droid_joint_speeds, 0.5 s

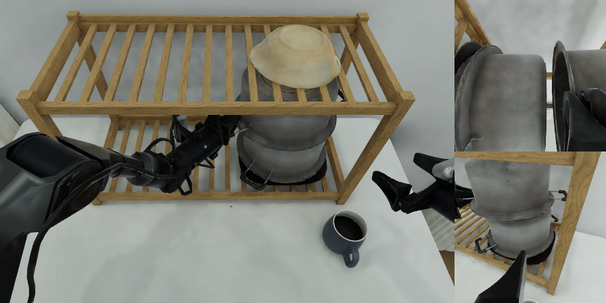R joints -44 98 -20 -73 -65 16, 318 -341 274, 86 38 -34, 40 -92 0, 96. L joints -29 137 -76 12 -53 -93, 496 -34 226, 75 -65 -9, 5 -8 100, 9. Camera 7 -1 742, 61 -3 -79, -3 -100 1

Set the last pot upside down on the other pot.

[0.00, 0.00, 0.00, 0.00, 0.00, 0.00, 0.03, -0.05, 0.02, -0.06, -0.04, 0.05, 0.04, 1.00]
